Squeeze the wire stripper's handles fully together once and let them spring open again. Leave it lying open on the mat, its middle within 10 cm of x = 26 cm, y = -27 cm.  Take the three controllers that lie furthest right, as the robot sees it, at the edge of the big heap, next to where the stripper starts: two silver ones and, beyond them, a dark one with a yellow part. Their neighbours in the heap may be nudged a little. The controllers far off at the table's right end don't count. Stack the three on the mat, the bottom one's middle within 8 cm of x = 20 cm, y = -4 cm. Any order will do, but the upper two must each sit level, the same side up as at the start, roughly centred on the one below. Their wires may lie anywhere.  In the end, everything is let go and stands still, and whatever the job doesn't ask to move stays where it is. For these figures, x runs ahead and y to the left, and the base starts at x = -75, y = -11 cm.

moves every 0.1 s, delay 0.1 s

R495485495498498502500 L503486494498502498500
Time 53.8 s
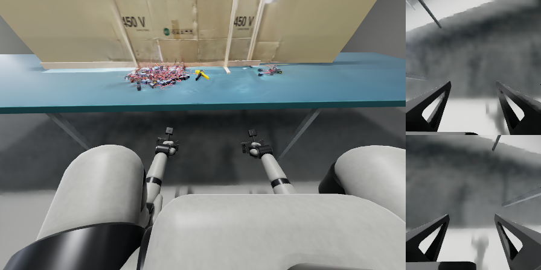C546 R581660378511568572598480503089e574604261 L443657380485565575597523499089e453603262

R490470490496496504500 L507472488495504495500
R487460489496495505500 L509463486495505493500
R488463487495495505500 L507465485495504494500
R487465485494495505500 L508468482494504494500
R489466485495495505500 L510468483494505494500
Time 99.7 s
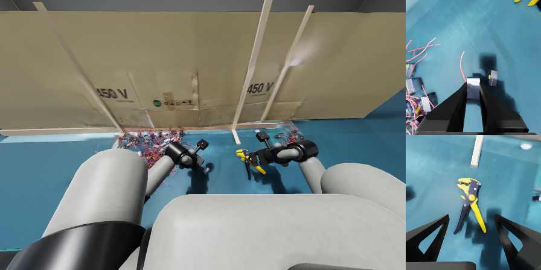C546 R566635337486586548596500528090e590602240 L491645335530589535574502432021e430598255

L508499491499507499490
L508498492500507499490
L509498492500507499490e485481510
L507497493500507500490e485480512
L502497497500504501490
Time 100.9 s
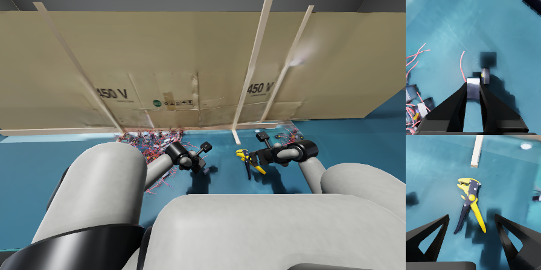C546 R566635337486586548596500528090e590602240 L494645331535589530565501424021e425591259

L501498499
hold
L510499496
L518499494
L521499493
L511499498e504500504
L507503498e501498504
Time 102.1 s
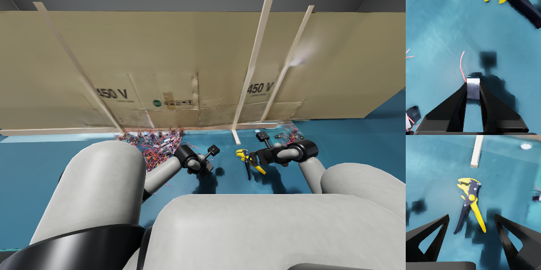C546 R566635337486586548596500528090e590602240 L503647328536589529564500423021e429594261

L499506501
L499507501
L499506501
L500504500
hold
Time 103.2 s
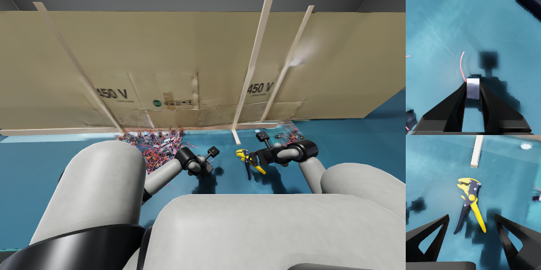C546 R566635337486586548596500528090e590602240 L503650328536588530564500423031e429594261

hold
L498499501
hold
hold
L500489501
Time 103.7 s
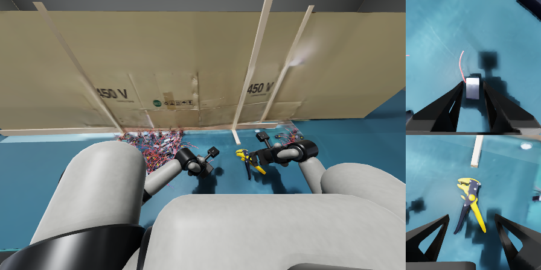C546 R566635337486586548596500528090e590602240 L503650328536588530564500423039e428594261

L500478501
L492475510
L481478523501501500500
L478484523500502502500
L478490523
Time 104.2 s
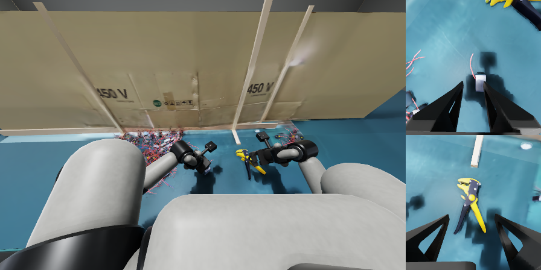C546 R566635337486586548596500528090e590602240 L498642334535589530563502422039e425589264

L477496524499502501500e485470518
L472499527e485468518
L472495529500502502500
L475496526499503501500
L475497526
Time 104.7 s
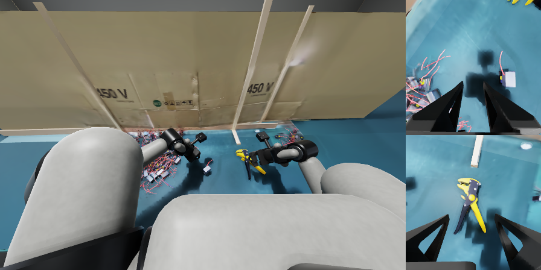C546 R566635337486586548596500528090e590602240 L487642345535590527561501421039e420578271

L473496528500502501500
L474497528499502501500
L473496528500502502500
L476496527
L479497525499503501500
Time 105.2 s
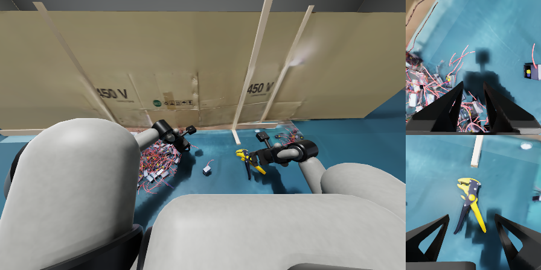C546 R566635337486586548596500528090e590602240 L472641359534591525558501419039e419570277

L480497523
L491494516
L496500513
L497506513
L496507512500501500500
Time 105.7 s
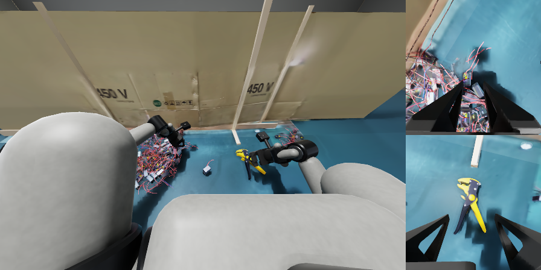C546 R566635337486586548596500528090e590602240 L464644367533592523557500418039e420567280

L499504510
L501499508
L503501504
L504503503
L505505503
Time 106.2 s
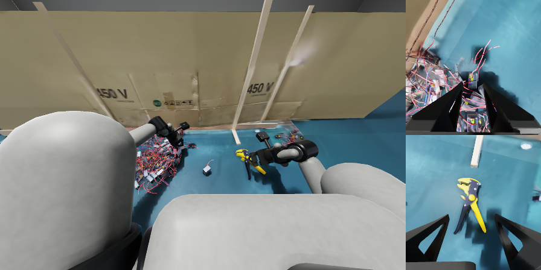C546 R566635337486586548596500528090e590602240 L463646370532592523556501417039e422569282

L505505502
L505506501
L504505500
L504503500
L503500500
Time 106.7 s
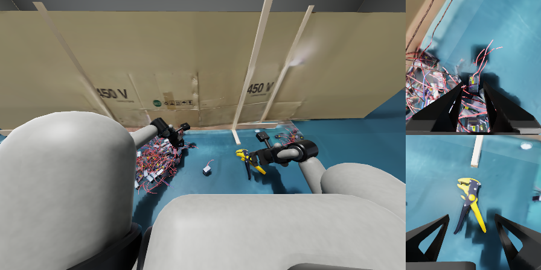C546 R566635337486586548596500528090e590602240 L464648370533592523556501417039e424570283

L503499500
L502500500
L502499500
L502499500
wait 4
L501502499
L502505498500502500500
L501506498
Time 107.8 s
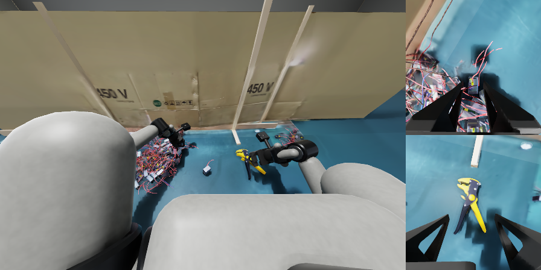C546 R566635337486586548596500528090e590602240 L465648371533591524556501417039e424570283

L501506499
L501506500
L502504501
L502505500
L501506501
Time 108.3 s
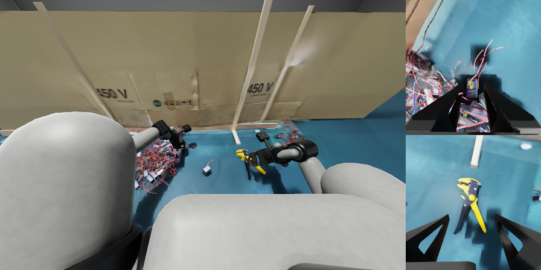C546 R566635337486586548596500528090e590602240 L465652371533591523555501416039e425572283

L502505500
L502505500
L502505501
L501505501
L500502500
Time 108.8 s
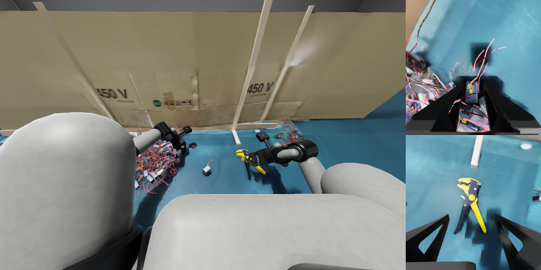C546 R566635337486586548596500528090e590602240 L466655371534591523555501416039e427573284

L499500500
hold
hold
L499499501500500500474
L499499501500500500474
L500499501500500500484
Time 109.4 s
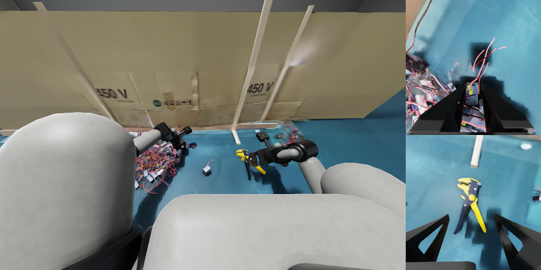C546 R566635337486586548596500528090e590602240 L466655371534591523555501416022e427574284

L500499500500500500492
L500498500500500500492
L500498500500500500492
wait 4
L500491500
L500484500
L502473499
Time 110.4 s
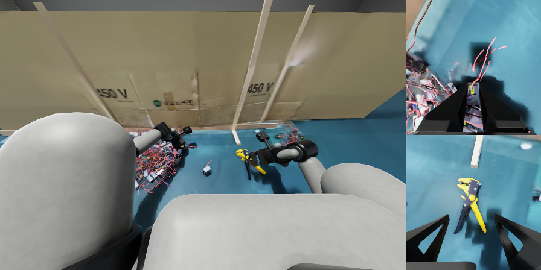C546 R566635337486586548596500528090e590602240 L466653371534591523555501416022e426572283

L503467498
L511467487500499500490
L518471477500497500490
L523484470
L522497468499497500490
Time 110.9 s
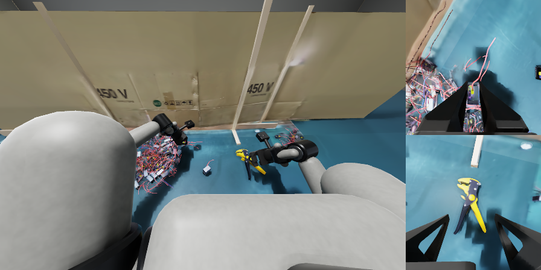C546 R566635337486586548596500528090e590602240 L472639365534591524556501417019e422569281

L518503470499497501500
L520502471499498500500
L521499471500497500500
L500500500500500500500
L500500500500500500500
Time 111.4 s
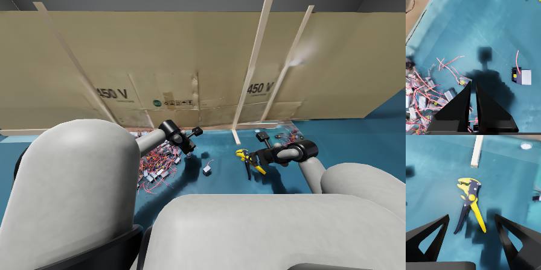C546 R566635337486586548596500528090e590602240 L484641350534591522558498419009e420573276

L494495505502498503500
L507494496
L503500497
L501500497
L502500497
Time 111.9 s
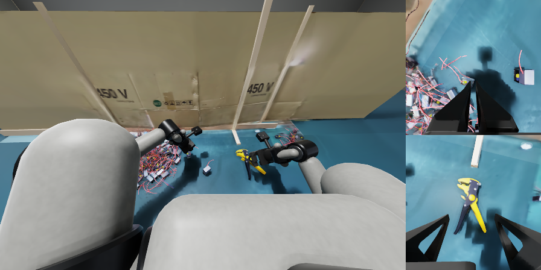C546 R566635337486586548596500528090e590602240 L481639353530592526560503420009e421574276

L501500498501493499536
L500500499502486498536
L501501500502482497523
L502502499502482497505
L503501499502482497500
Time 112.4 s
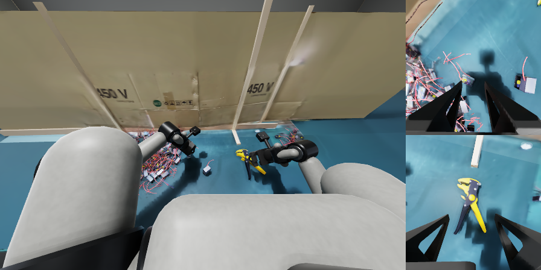C546 R566635337486586548596500528090e590602240 L480640353525590535576504435044e426585271

L503501498502482497500
L503501499503482497500
L503501499502482497500
L502501499502482497500
L501499501503482497500
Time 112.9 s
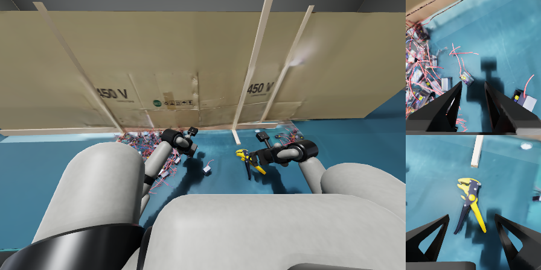C546 R566635337486586548596500528090e590602240 L480642353516588544591504459044e439601263

L500500501503482498500e552526482
L498501501503481498500e556521483
L500501500502481497500
L499501500502481497500
L496504501503483498500
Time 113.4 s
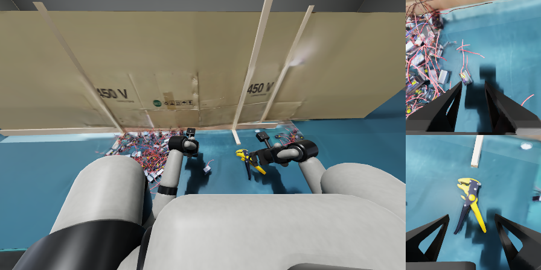C546 R566635337486586548596500528090e590602240 L480643353504586551599502489044e462612255

L495507501503486498500
L494507501501490499500
L495507500500495500500
L494507501
L494508500e506499497
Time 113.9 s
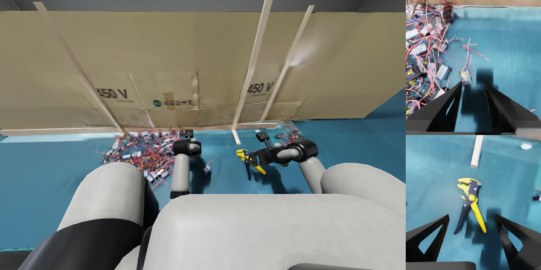C546 R566635337486586548596500528090e590602240 L480645353498584554600499505044e475613252

L493509499e506499497
L497508499
L499505501
L498503501
L497502500
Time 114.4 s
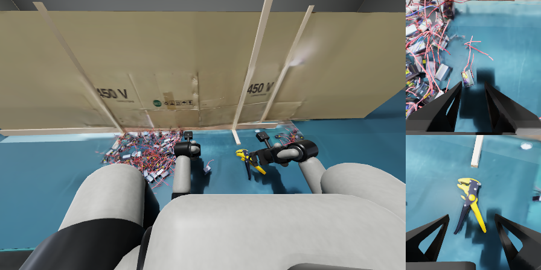C546 R566635337486586548596500528090e590602240 L478648353497584554600500505044e476614251

L497501500
L497501500
L497501500
L498501500
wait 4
L497501501497500500500
L495502503495499500500
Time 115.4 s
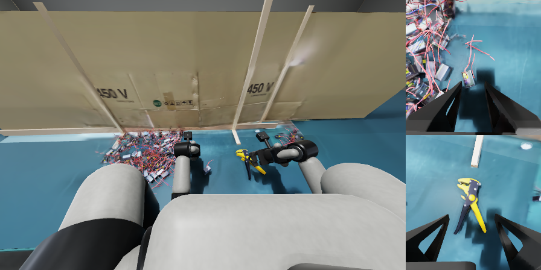C546 R566635337486586548596500528090e590602240 L477650353497585553600500506044e476613252

L496499504496499500500
L499496506498500499500
L497500504496500499500
L497501503497500500500
L501499505
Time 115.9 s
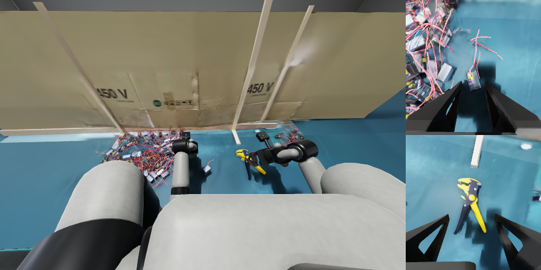C546 R566635337486586548596500528090e590602240 L475652354496588547600501507044e476613255

L502502504e505498503
L502502504e505498503
L503501503
L503504502
L502503502
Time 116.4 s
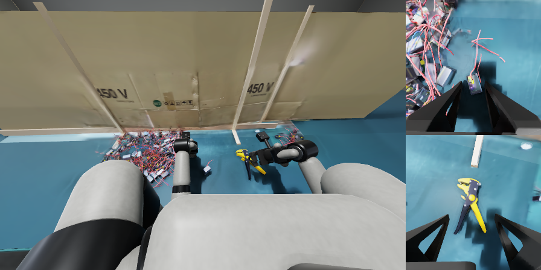C546 R566635337486586548596500528090e590602240 L474654355496588547600501507044e477612257

L502503502
L501503503
L501503503
L501500502
L501498502
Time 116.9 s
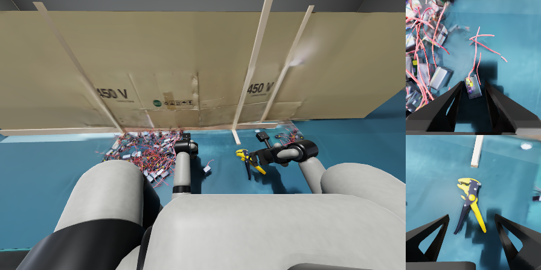C546 R566635337486586548596500528090e590602240 L475656356496588546600501507044e477612257

L500500500
hold
hold
hold
L500499500500500500469
L500499500500500500469
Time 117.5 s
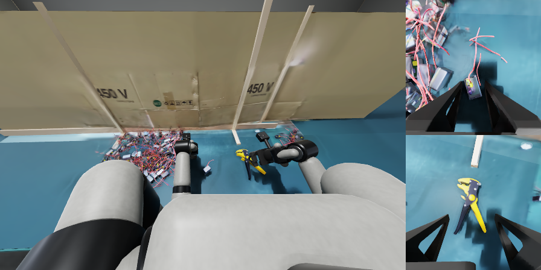C546 R566635337486586548596500528090e590602240 L475656356497588547600500507033e477612257

L500499500500500500480
L500499500500500500492
L500499500500500501492
L500499500500500501492
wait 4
L500491500
L500483499
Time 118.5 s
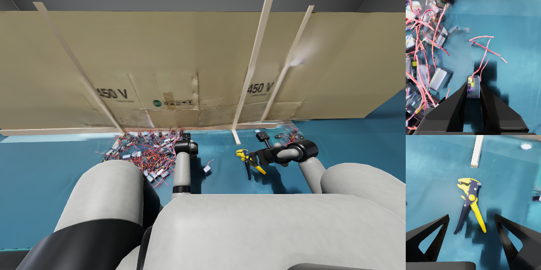C546 R566635337486586548596500528090e590602240 L475656356496588547600501507022e476612257

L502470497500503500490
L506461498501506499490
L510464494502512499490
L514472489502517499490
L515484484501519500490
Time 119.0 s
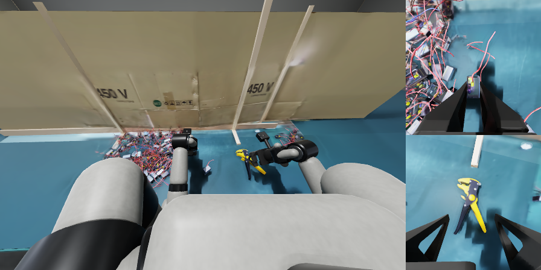C546 R566635337486586548596500528090e590602240 L479644352504589546600499493021e469612257

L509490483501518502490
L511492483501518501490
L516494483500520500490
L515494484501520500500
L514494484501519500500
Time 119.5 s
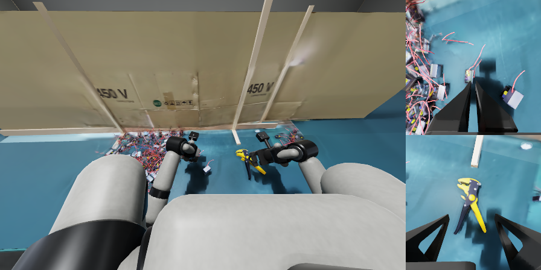C546 R566635337486586548596500528090e590602240 L484643343517589542593501462009e451609254

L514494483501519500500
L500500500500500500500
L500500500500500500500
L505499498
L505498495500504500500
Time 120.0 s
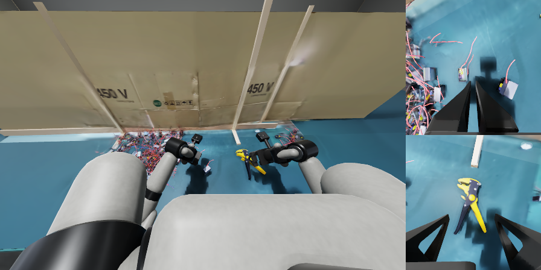C546 R566635337486586548596500528090e590602240 L486644339520590539588501452009e443606254

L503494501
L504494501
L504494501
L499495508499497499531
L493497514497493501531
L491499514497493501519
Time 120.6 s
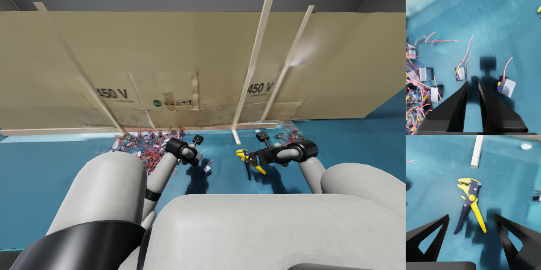C546 R566635337486586548596500528090e590602240 L486644340520590539588500453029e443606254

L492502511499495501500
L492505509499497501500
L492506508
L493502509500498501500
L495501506
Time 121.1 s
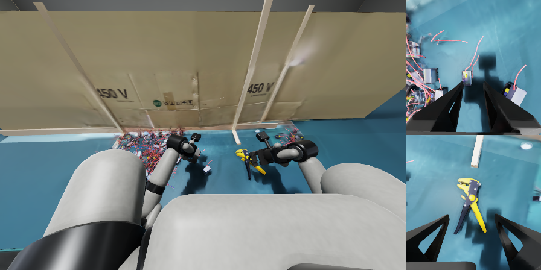C546 R566635337486586548596500528090e590602240 L484646345517591537591500458039e446606258

L495502505
L495504505
L494504506
L494504505
L495501504
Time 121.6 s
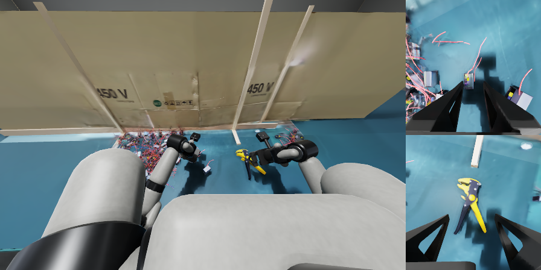C546 R566635337486586548596500528090e590602240 L483648347517591538591500459039e446606259

L496500502
L496499501
L496500501
L496500501
L497500501
L497500501
hold
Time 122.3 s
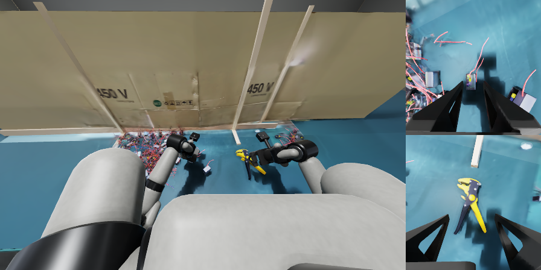C546 R566635337486586548596500528090e590602240 L482648347517591538591500459039e445606259

hold
hold
hold
L499501500
L499504500500499500500
L499505500
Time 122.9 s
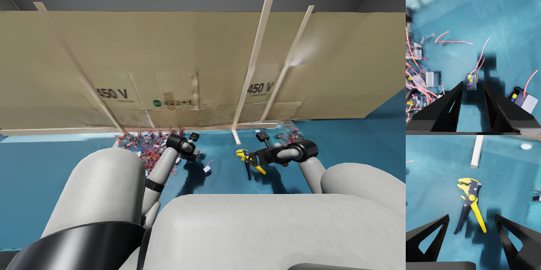C546 R566635337486586548596500528090e590602240 L481648348516591538591501460039e445606259

L500506500
L501507500
L502506499
L503506499
L503506500
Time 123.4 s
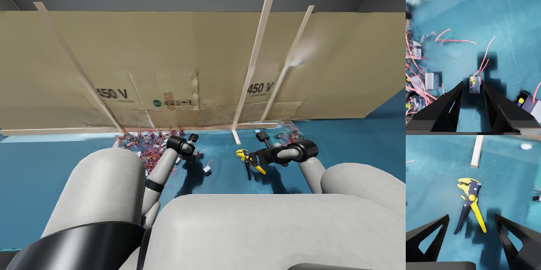C546 R566635337486586548596500528090e590602240 L480651349515591539592501461039e445606259

L504506499
L505506499e506502498
L505506500
L506505498
L507503497
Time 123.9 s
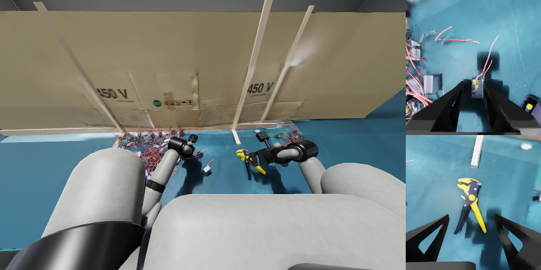C546 R566635337486586548596500528090e590602240 L479654350514591539592502461039e446606259

L507501497
L506501497
L506501497
L506501497
L504500497
L502500499
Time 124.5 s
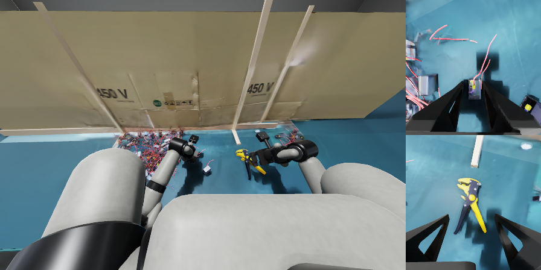C546 R566635337486586548596500528090e590602240 L481655349515591538592501461039e446606259

hold
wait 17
L500498500500499500472
L500498500500499500472
L499499499500500500483
L498500499500500500491
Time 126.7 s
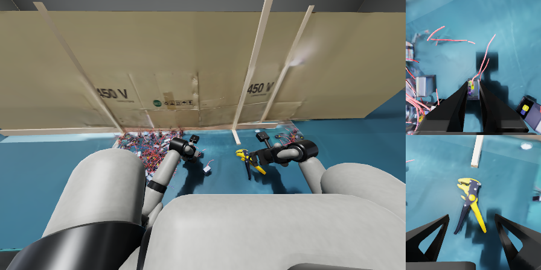C546 R566635337486586548596500528090e590602240 L482654349516591538592501461021e447606259

L498499499500500500491
L498499499500500500491
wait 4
L500492499
L500485500
L501474501
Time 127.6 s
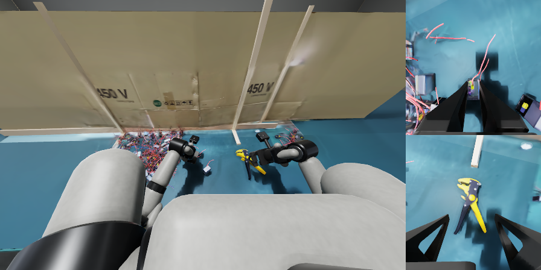C546 R566635337486586548596500528090e590602240 L482654348516591537592500460021e446606259

L502466502501501500490
L509463496502507500490
L514465491503512500490
L516477484502516501490
L515488481501517502490
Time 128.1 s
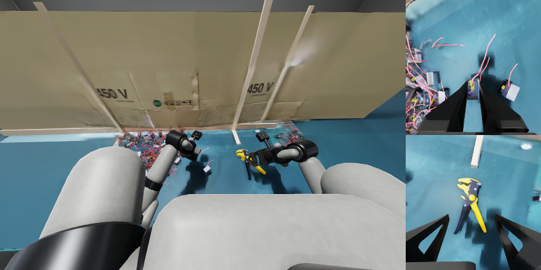C546 R566635337486586548596500528090e590602240 L487641342522591534585500448021e441603260

L508493490501510501490
L508493492501509500490
L512493491502510500490
L513494490502511500490
L507494496501506500490e487486507
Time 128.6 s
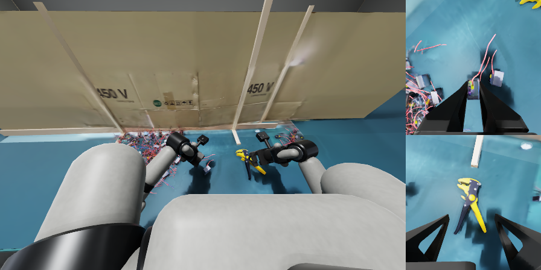C546 R566635337486586548596500528090e590602240 L492641335527592530574500433021e432597261

L504494498501505500490e488485508
L504494499502505501490
L504497497501505501490
L506496498501505500490
L505495499502504500490
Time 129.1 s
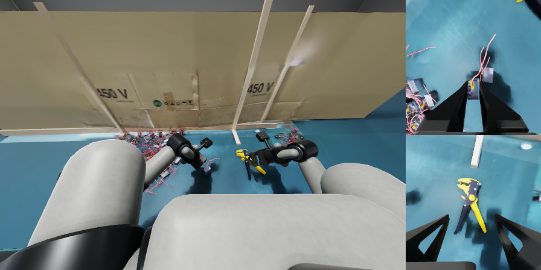C546 R566635337486586548596500528090e590602240 L494640332529592527569499427021e428593263

L504495499502504500490
L505495498502504500490e490483509
L504494501502503500490e492485509
L499495505
L497497506
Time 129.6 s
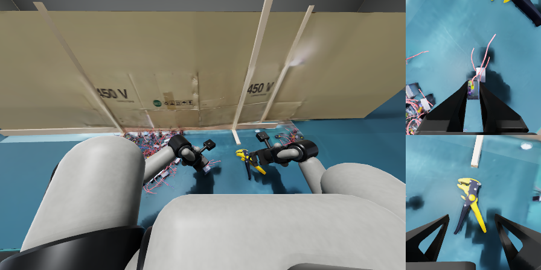C546 R566635337486586548596500528090e590602240 L497640329532591525564499423021e425588265

L498497505
L498496506
L499497504
L500498503
L500498501
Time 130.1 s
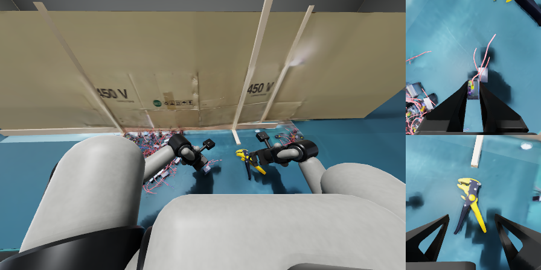C546 R566635337486586548596500528090e590602240 L496640330531592526564500423021e425588266

L500498501
L500498501
L500498501
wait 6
L511499497
L519499495
L522500493
L514503491
L509505494
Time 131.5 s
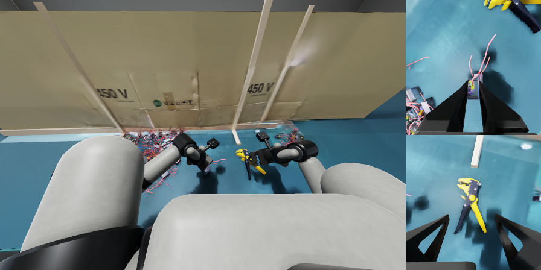C546 R566635337486586548596500528090e590602240 L502638330532591527564500423021e429592267

L508507495
L508507494
L505507495
L501508497
L501508496
